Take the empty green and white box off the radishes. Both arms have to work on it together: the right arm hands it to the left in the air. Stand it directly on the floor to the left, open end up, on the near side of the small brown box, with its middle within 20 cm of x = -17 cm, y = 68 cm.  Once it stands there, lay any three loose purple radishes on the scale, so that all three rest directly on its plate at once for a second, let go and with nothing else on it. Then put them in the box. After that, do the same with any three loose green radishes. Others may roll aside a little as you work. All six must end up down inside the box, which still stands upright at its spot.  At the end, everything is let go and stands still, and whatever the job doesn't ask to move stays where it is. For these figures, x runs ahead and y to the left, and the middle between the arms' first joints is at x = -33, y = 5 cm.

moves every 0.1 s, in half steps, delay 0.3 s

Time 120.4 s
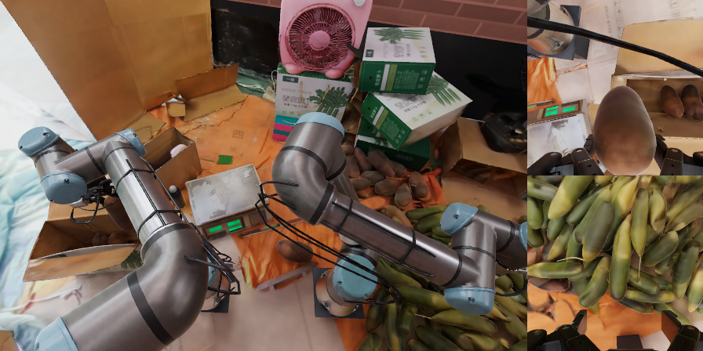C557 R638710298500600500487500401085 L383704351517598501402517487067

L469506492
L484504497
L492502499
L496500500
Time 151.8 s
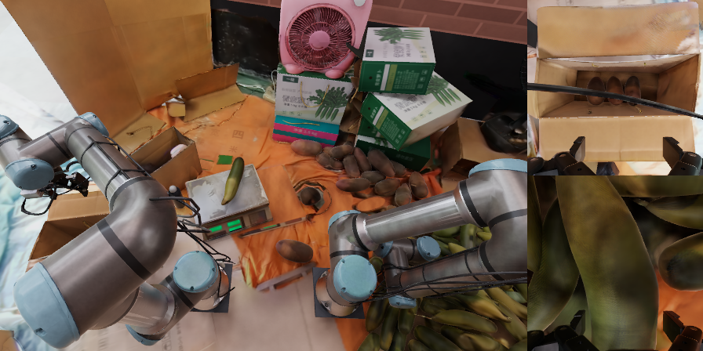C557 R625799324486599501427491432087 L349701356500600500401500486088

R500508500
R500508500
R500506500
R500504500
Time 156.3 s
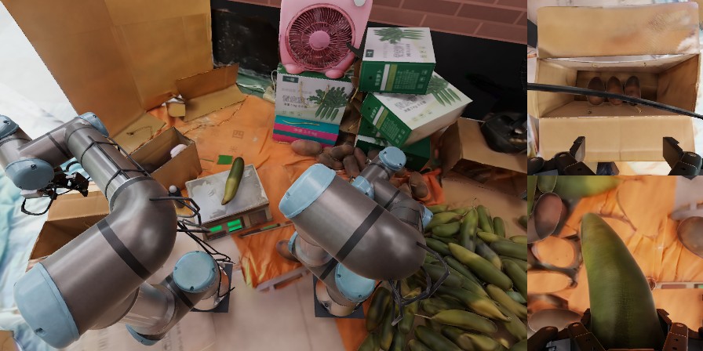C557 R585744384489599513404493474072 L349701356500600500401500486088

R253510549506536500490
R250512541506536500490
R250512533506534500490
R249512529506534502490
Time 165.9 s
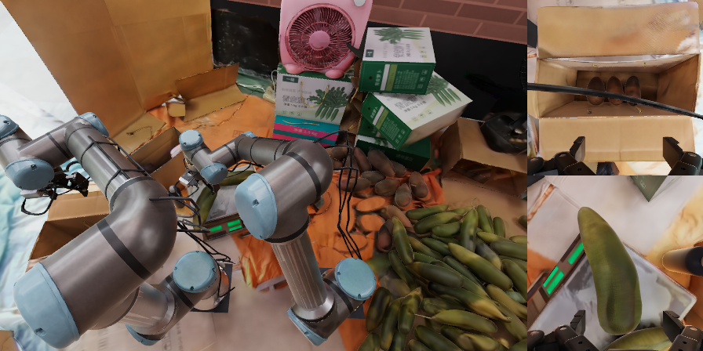C557 R444754398500600500419500559087 L349701356500600500401500486088

R597460615500604500500
R582466596500586500500
R566474577500570500500
R544482553500546500500
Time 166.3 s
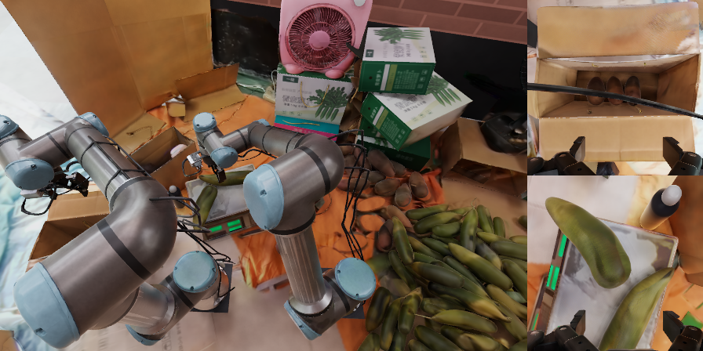C557 R455747411500600500450500586087 L349701356500600500401500486088

R527488532500528500500
R513492519500514500500
R507496510500506500500
R502496506
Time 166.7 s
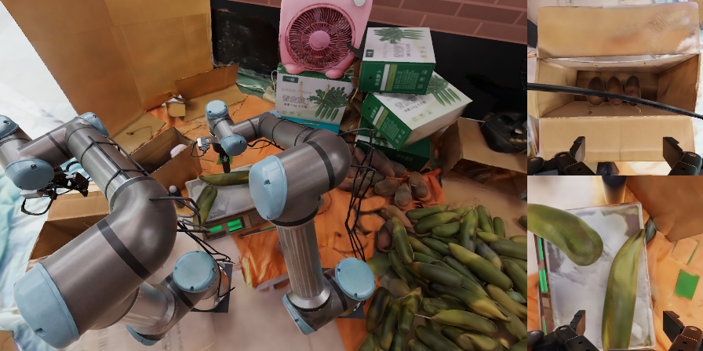C557 R463744420500600500478500598087 L349701356500600500401500486088

R500498504
R500498504
hold
hold
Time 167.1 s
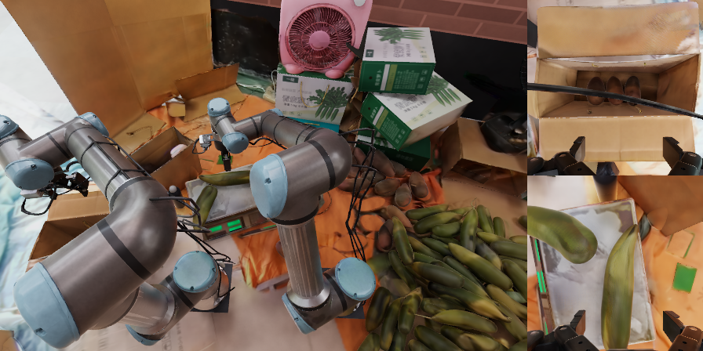C557 R464744422500600500483500598087 L349701356500600500401500486088

hold
hold
hold
R502522498500504500500
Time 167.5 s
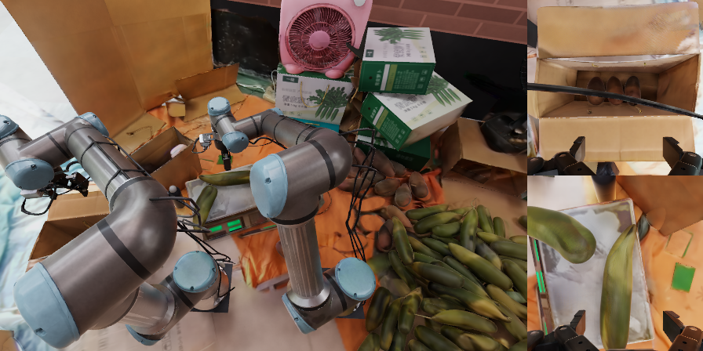C557 R464743422500600500483500599087 L349701356500600500401500486088

R504544496
R508582493500510500500
R511616491500516500500
R511632491500518500500
R511640491500518500500
R510624493500514500500
R506608494500508500500
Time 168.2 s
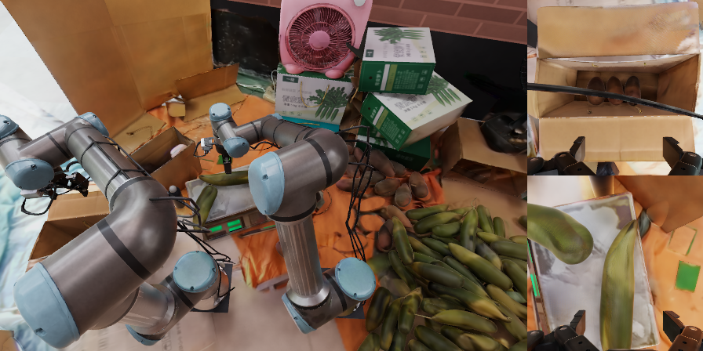C557 R465751422500600500486500599087 L349701356500600500401500486088

R504592496
R502580496
R502570498
R502564498
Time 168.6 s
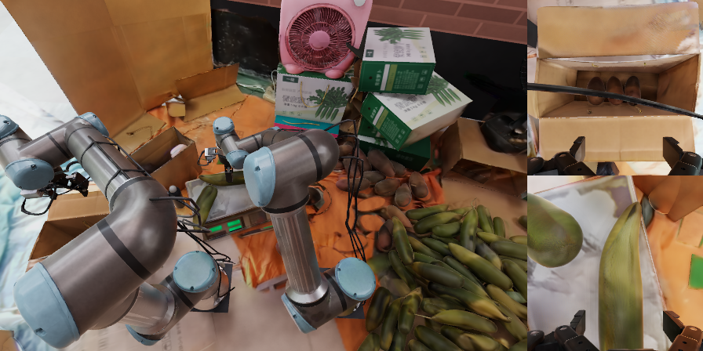C557 R466766421500600500492500600087 L349701356500600500401500486088

R502546498
R502532498
R502518498
R502510498
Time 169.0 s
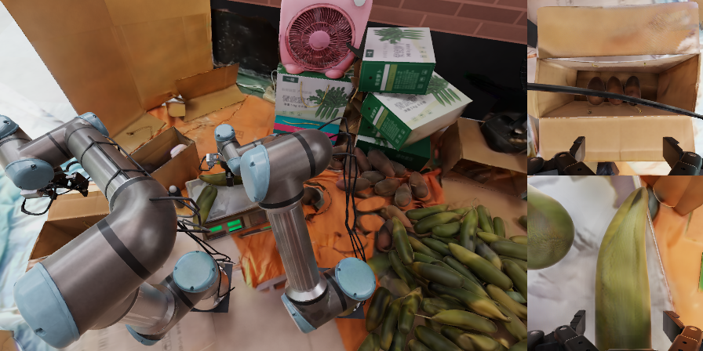C557 R466775421500600500493500600087 L349701356500600500401500486088

R502506498500500500460
R500502498500500500460
R500498500500500500460
hold
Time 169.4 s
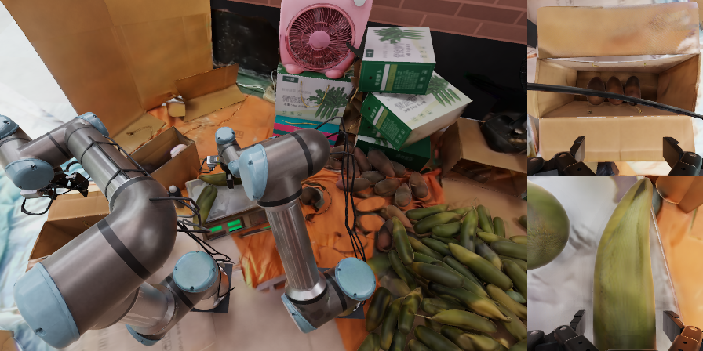C557 R466778421500600500493500600087 L349701356500600500401500486088

R500496500500500500460
R500496500500500500460
R500496500500500500460
R500496500500500500460
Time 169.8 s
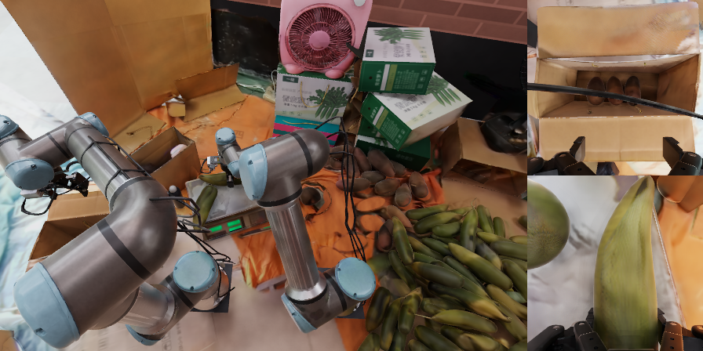C557 R466778421500600500493500600063 L349701356500600500401500486088

hold
R498496502
hold
hold
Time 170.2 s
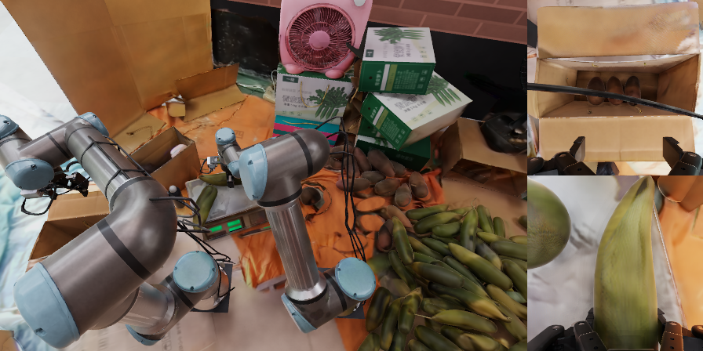C557 R466778421500600500493500600063 L349701356500600500401500486088

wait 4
R500484500
R500466500
R500424500
R500390500
R502364498
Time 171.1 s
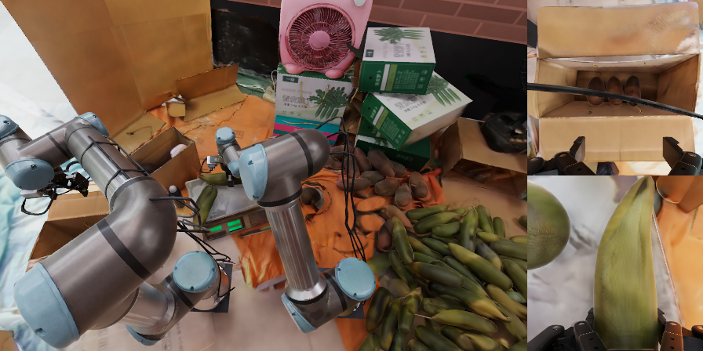C557 R466777421500600500493500600063 L349701356500600500401500486088

R502348498500496500490
R500370494500474500490
R499396492500452500490
R497428490500428500490
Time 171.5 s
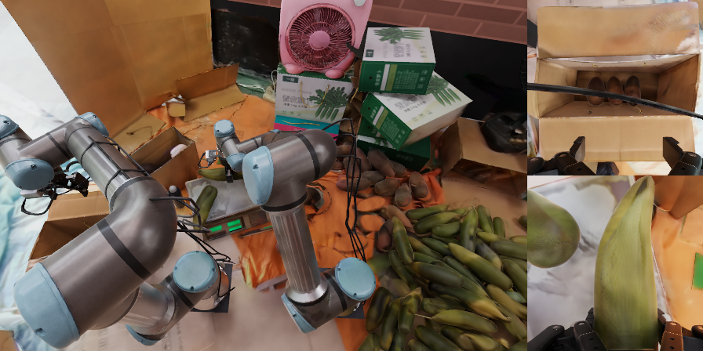C557 R466766421500600500493500600063 L349701356500600500401500486088

R495450488500410500490
R493468486500400500490
R493478486500394500490
R491486487500390500490
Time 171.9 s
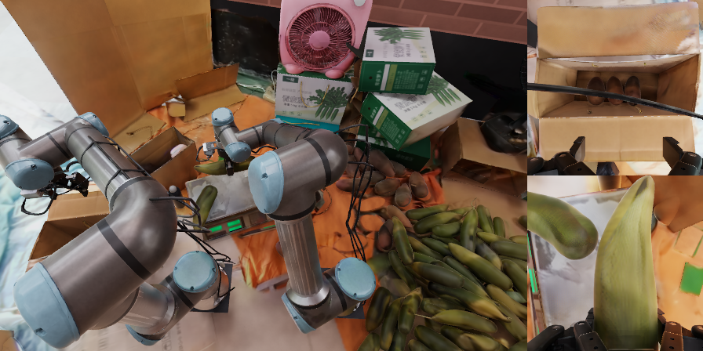C557 R466752421500600500476500597063 L349701356500600500401500486088

R491492487500390500490
R491500487500388500490
R493506485500388500490
R493512485500388500490
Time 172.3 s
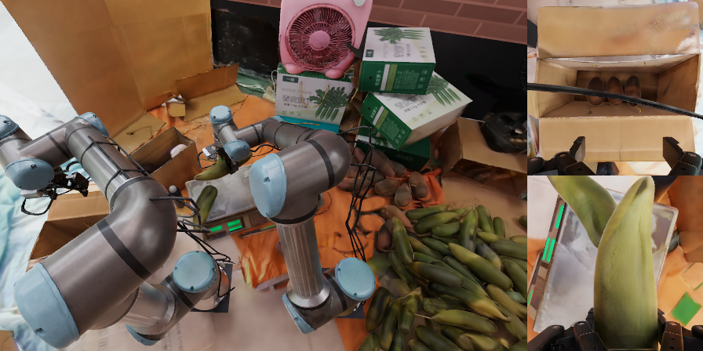C557 R465749419500600500438500578063 L349701356500600500401500486088

R493516485500388500490
R493530486500400500490
R493544486500412498490
R495574488500438498490
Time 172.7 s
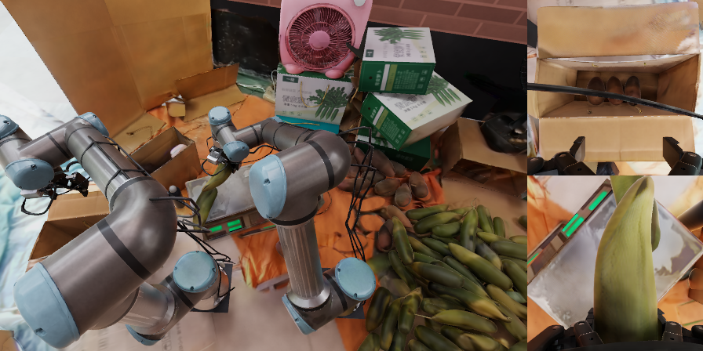C557 R464749418499600500409499542063 L349701356500600500401500486088

R497598492498460498490
R500616494498476498490
R502628496498488500490
R502618496500494500490
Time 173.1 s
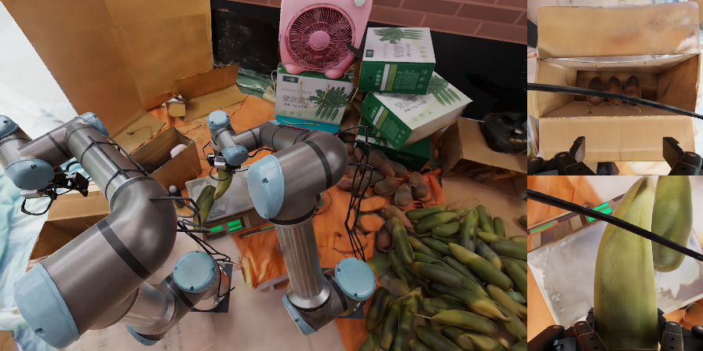C557 R463754417499600501400499506063 L349701356500600500401500486088

R502604496
R502574496
R502548496
R502530496
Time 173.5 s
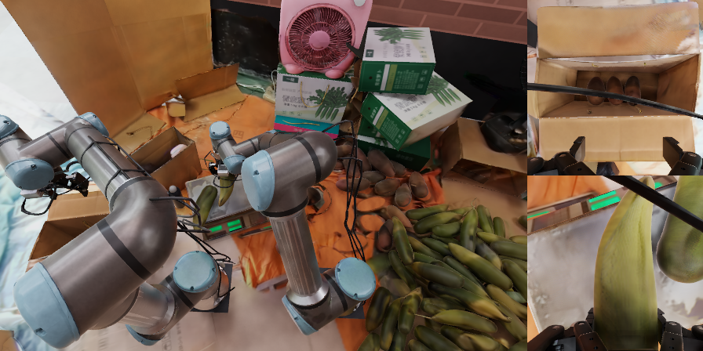C557 R463767417499600501400500499063 L349701356500600500401500486088

R502518496
R502510496
R502504496
hold
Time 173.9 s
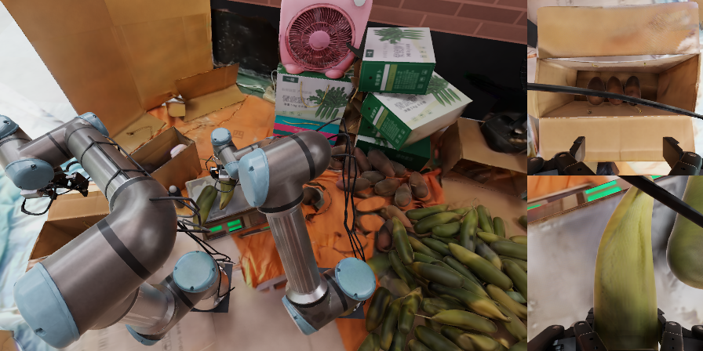C557 R463774417499600501400499499063 L349701356500600500401500486088

R502496498
R500496500
hold
R500498502
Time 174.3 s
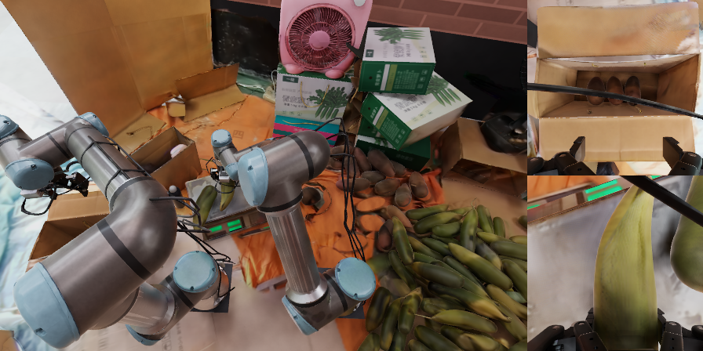C557 R463775416499600500400500499063 L349701356500600500401500486088

R500500502
R498502502
R498504502
R498506502
R498508502
R500510502
R500512500
R500512500
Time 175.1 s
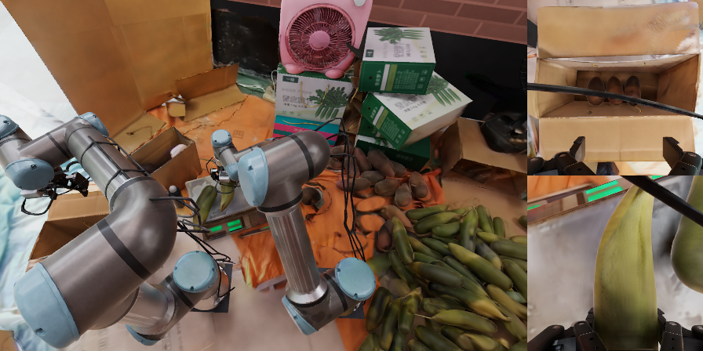C557 R463775416500600500400500499063 L349701356500600500401500486088

R500512500
R500512500
R500512500
R500512500
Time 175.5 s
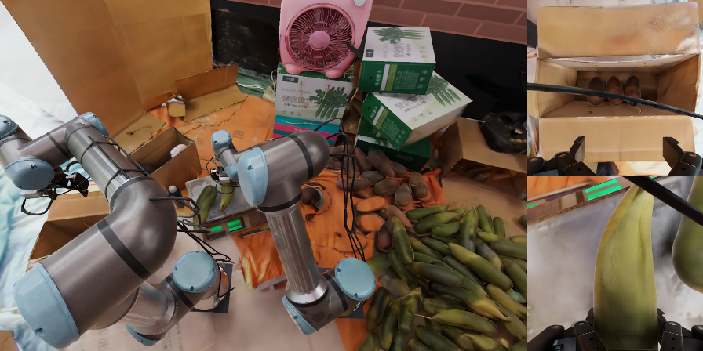C557 R463776416500600501400500499063 L349701356500600500401500486088

R500512500
R500512500
R500512500
R500512500
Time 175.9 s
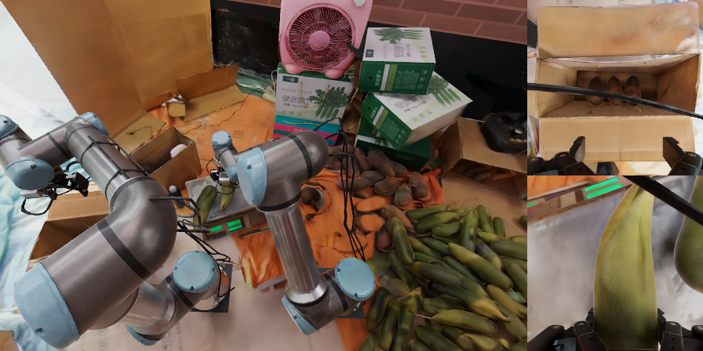C557 R463777416500600501400500499063 L349701356500600500401500486088

R500512500
R500512500
R500512500
R500500500
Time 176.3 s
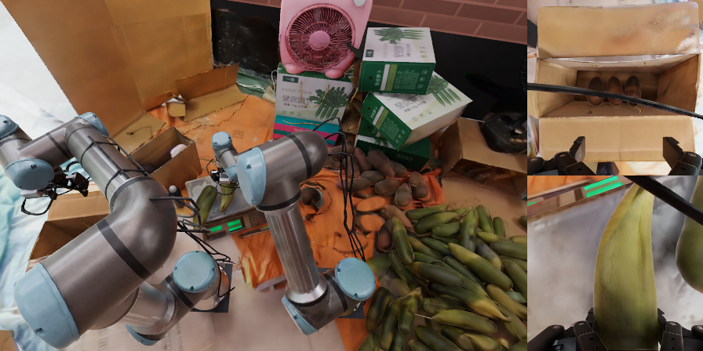C557 R463778416500600501400500499063 L349701356500600500401500486088

hold
R500498500
R502496500
R500496502
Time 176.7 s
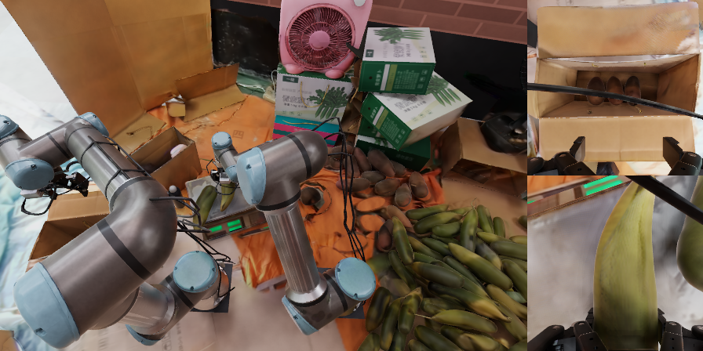C557 R463778417500600501400500499063 L349701356500600500401500486088

R500496502
R500496504
R498496504
R498496504
R498496504
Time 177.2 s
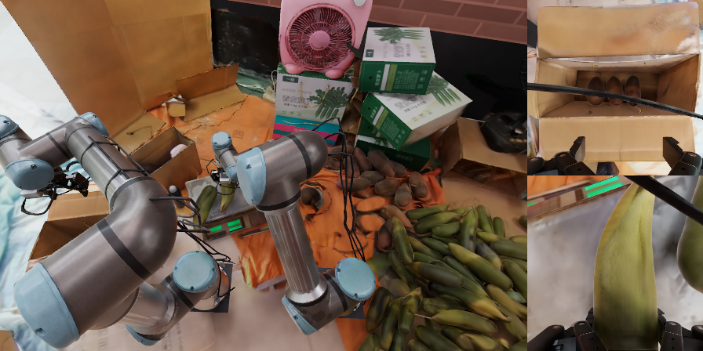C557 R463778416500600500400500499063 L349701356500600500401500486088

hold
hold
hold
hold
hold
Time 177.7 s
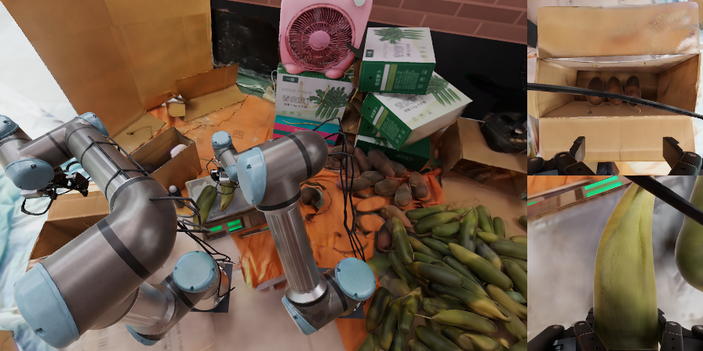C557 R463778417500600500400500499063 L349701356500600500401500486088

R502502500500500500518
R502502500500500500518
R502502500500500500518
R500502498500500500518
R500502498500500500516
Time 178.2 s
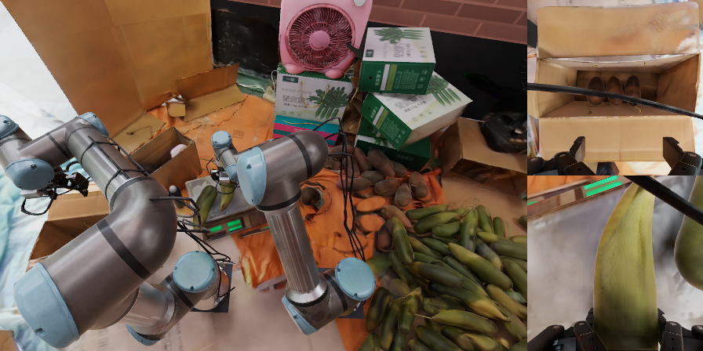C557 R463778417499600501400499499063 L349701356500600500401500486088

hold
hold
hold
hold
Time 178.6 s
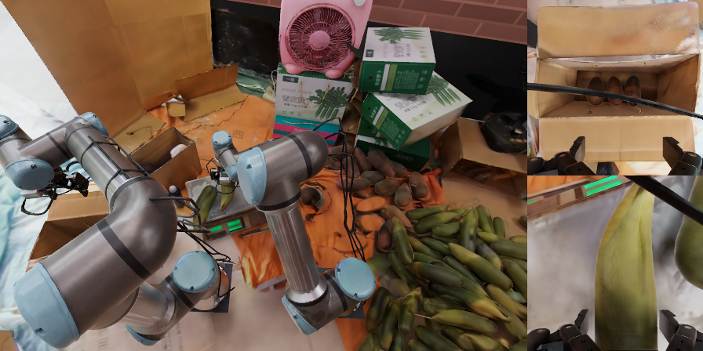C557 R463778417499600501400499499081 L349701356500600500401500486088

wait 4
R500480500
R500460500
R502418500
R502378500
R545374491500494500500
R591380481500488498500
R652402468498480498500
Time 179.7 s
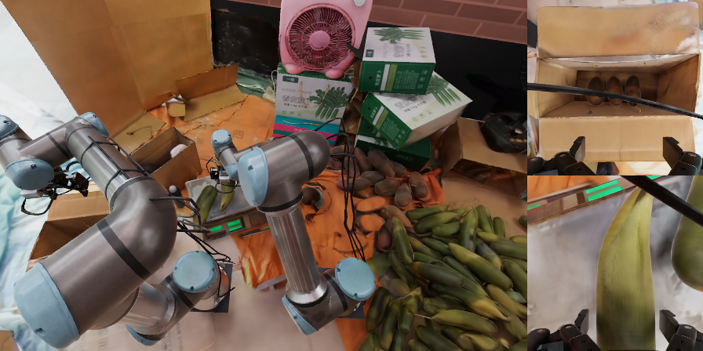C557 R463774416500600500400500499081 L349701356500600500401500486088

R697424457496474496500
R727438451496470496500
R745448445496468496500
R752452443494466496500
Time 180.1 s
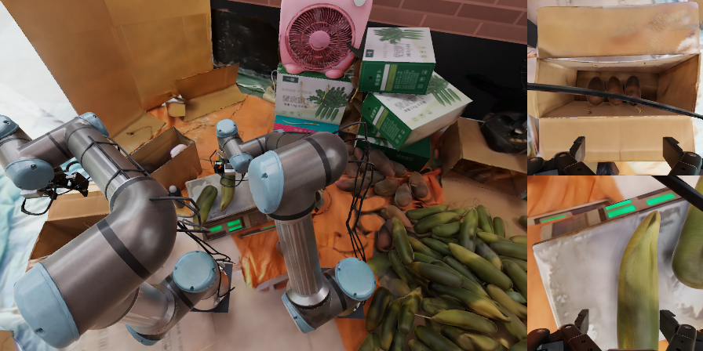C557 R472760414500600500400500494081 L349701356500600500401500486088

R756456440494466496500
R756456440494466496500
R756456438494466496500
R756458436494466496500
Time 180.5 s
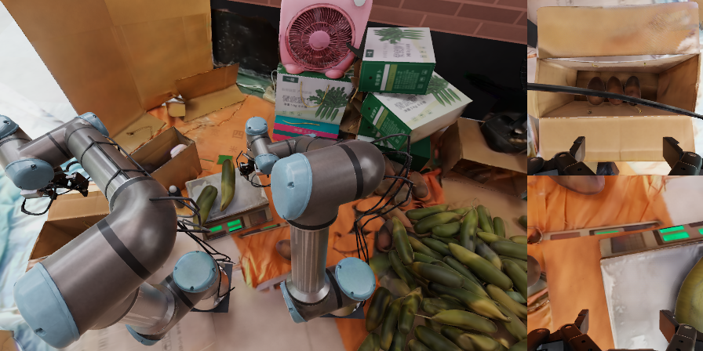C557 R501753409501600498402501481081 L349701356500600500401500486088

R756458434494466496500
R753462431494466496500
R753466425494466496500
R750472417494466496500
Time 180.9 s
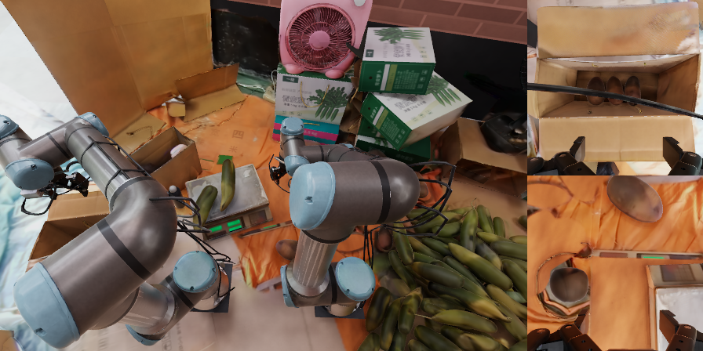C557 R531747402503600496405502467081 L349701356500600500401500486088

R748476409494466496500
R743482399494466496500
R740488389494466496500
R738492382494466496500
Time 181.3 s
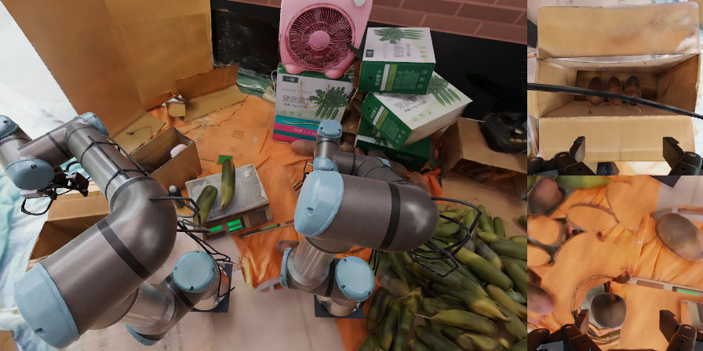C557 R562743394505600494411502454081 L349701356500600500401500486088

R737496378494466494500
R733498372496466494500
R729500366496468494500
R720500359496468496500
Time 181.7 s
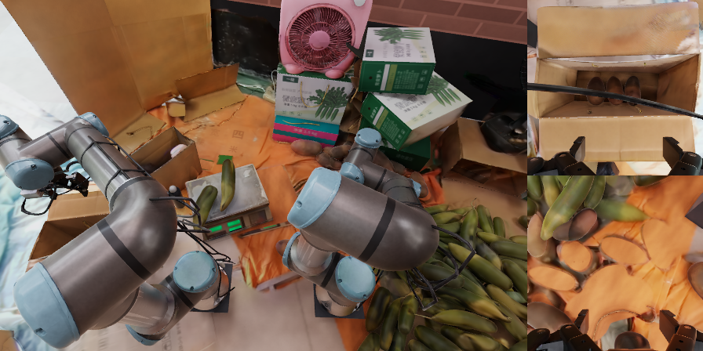C557 R591742382508599492419502442081 L349701356500600500401500486088

R712500354494470496500
R699500346494472496500
R688500339494472496500
R676500332494474496500
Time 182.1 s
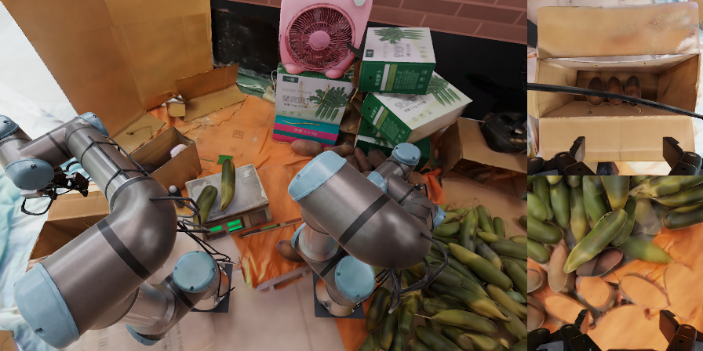C557 R619742367511599492427502431081 L349701356500600500401500486088

R665500325496476496500
R657500322496476496500
R651500318496478498500
R643510325496480498500
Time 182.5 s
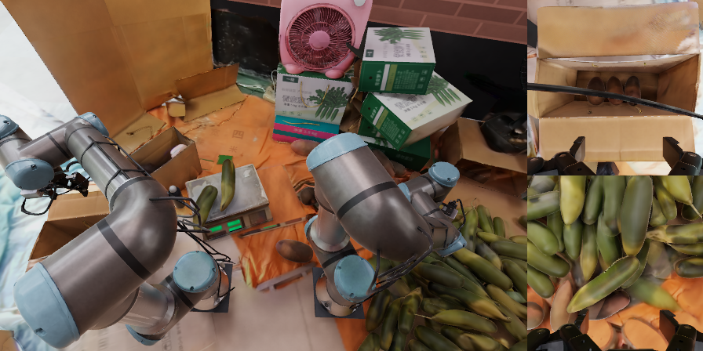C557 R642742348513599491436501423081 L349701356500600500401500486088

R634518333496480498500
R610550367498486498500
R586580397498490498500
R561588431500494498500
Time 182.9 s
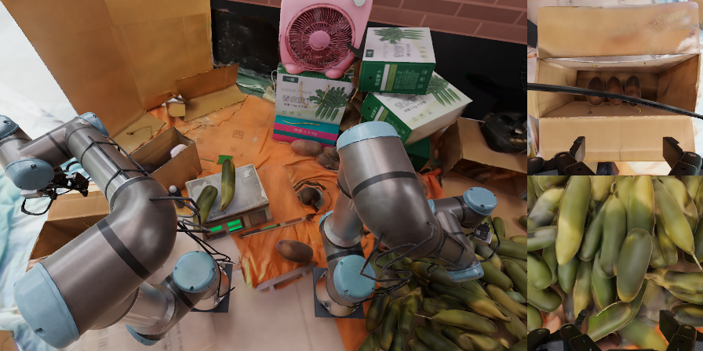C557 R660742327515598491444501417081 L349701356500600500401500486088

R541588457
R522566476
R511544487
R506524494
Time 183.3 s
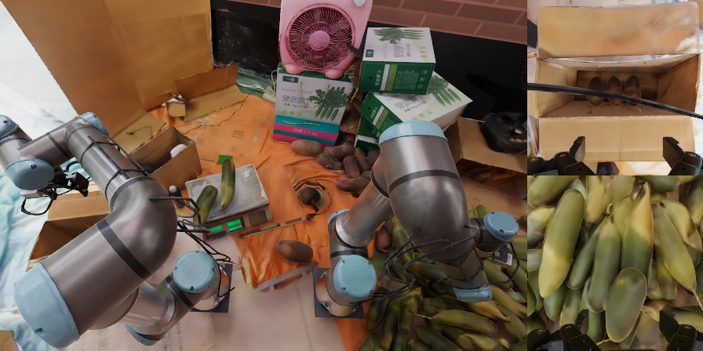C557 R672750314516598491448500415081 L349701356500600500401500486088

R502512496
R502506496
hold
hold
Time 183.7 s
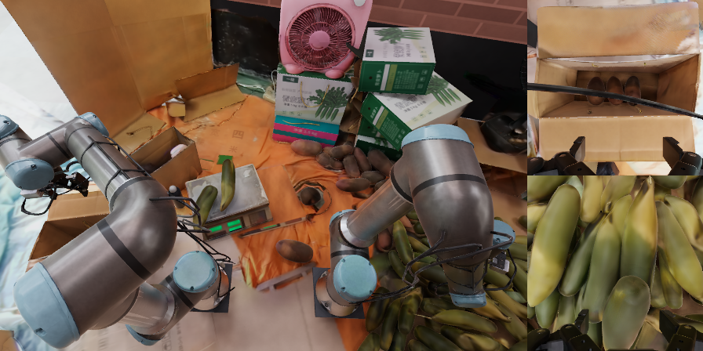C557 R674756312516598491448501414081 L349701356500600500401500486088

hold
hold
hold
hold
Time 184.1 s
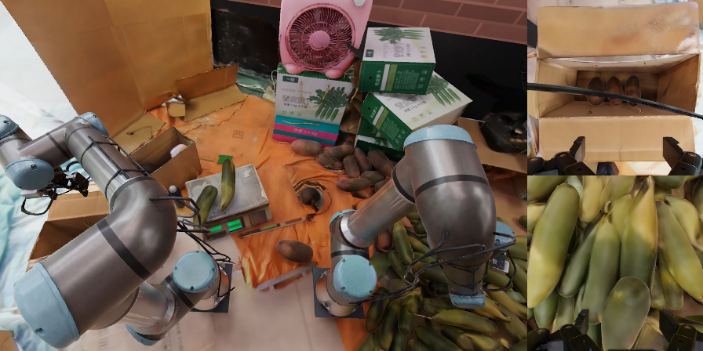C557 R674757312516598491448501414081 L349701356500600500401500486088

R496502504496504496500
R492504507494510494500
R487510509489520489500
R481516513487526483500
R477518516484532479500
R475520516482536477500
R477518516484532479500
R481516513487528483500
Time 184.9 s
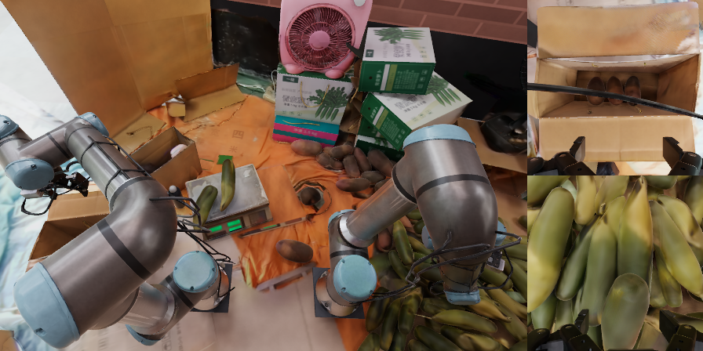C557 R673758312519597486443500418081 L349701356500600500401500486088

R487510509491520489500
R492506507493512492500
R496504502496506496500
hold
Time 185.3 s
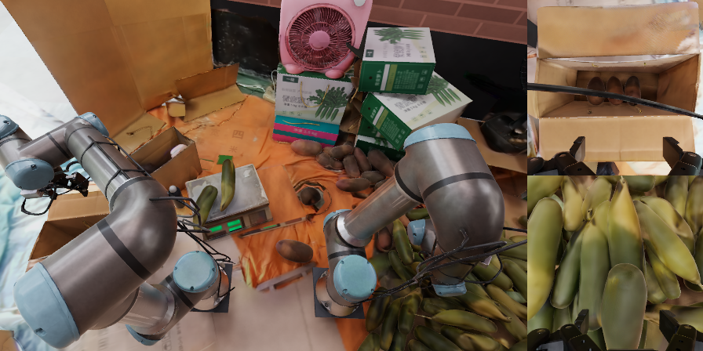C557 R670760314525594477432500427081 L349701356500600500401500486088

hold
hold
hold
hold
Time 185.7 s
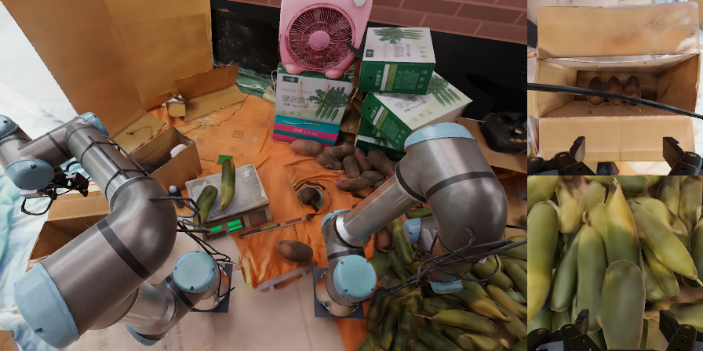C557 R669761314526593474429500429081 L349701356500600500401500486088

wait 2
R500504500
R502508498
R504512498
R504514496
R506516496
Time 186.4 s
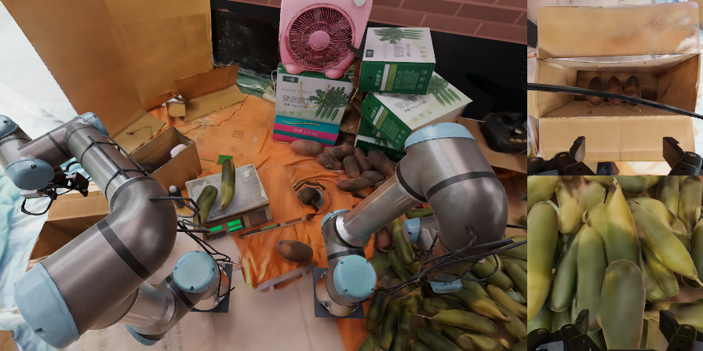C557 R669761315526593473429500429081 L349701356500600500401500486088

R506516494
R506518494
R506518494
R506518494
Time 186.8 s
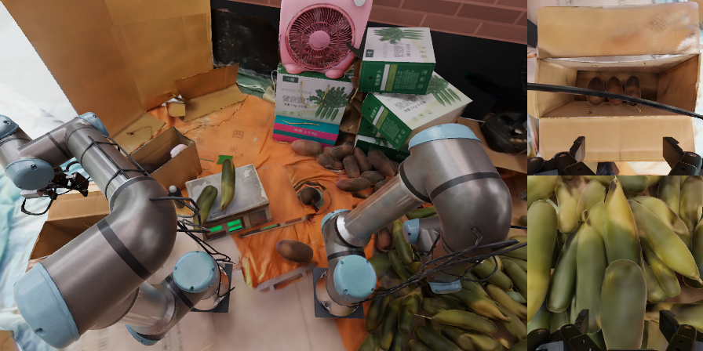C557 R670762314526593473429500429081 L349701356500600500401500486088

R506518496
R506518496
R506518496
R506518494
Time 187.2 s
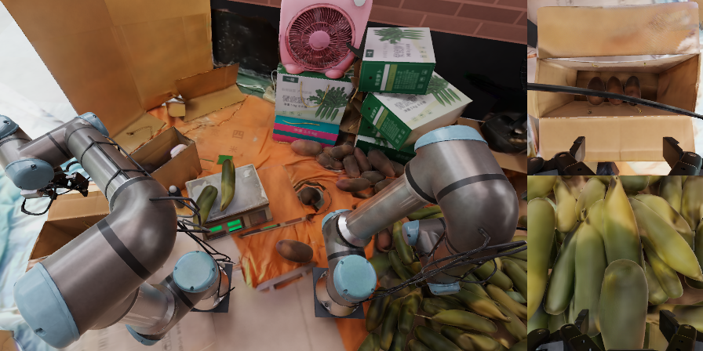C557 R670764314526593473429500429081 L349701356500600500401500486088

R508516493
R506512496
R506512496
R506510496
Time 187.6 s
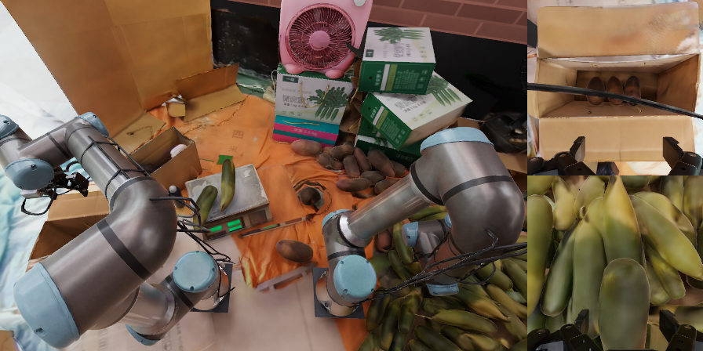C557 R671767313526593473429499429081 L349701356500600500401500486088

R506510496
R506510496
R506510496
R506510498
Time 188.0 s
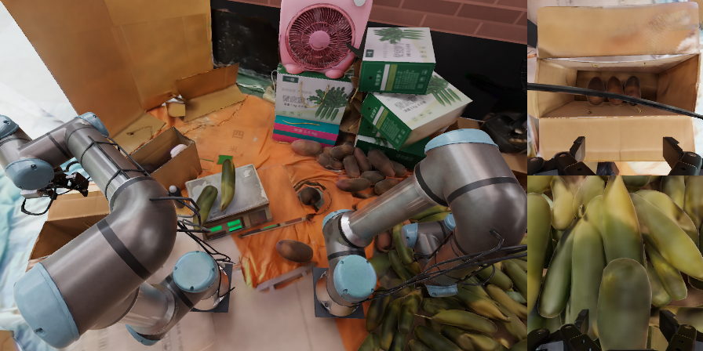C557 R671768313526593473429499429081 L349701356500600500401500486088

R506508498
R506508498
R504508498
R504508498
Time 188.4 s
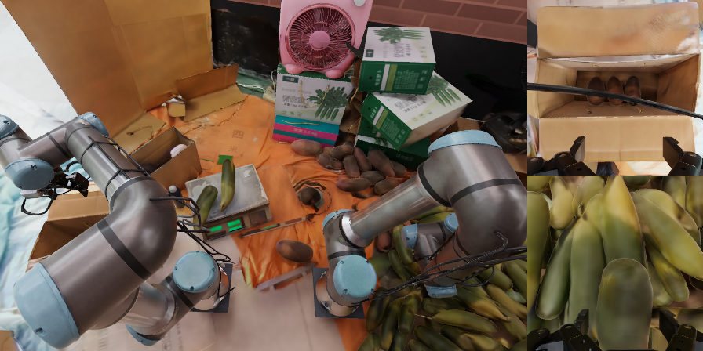C557 R671769312526593473429499429081 L349701356500600500401500486088

R504508498
R504506498
R504506498
R506506496
